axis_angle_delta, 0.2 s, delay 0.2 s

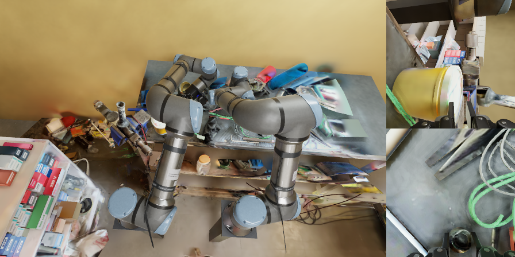R 632 -225 15, -1 0 -100, -97 26 1, 28. L 518 106 133, -67 68 -30, -21 22 95, 18. Camera -167 -18 1088, 51 1 -86, 6 -100 2

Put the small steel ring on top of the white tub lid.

right position: 0.0 0.0 0.3; gripper: 0.0
left position: 0.3 3.9 8.8; rotation: -0.42 -0.62 0.66 26.4; gripper: 1.7
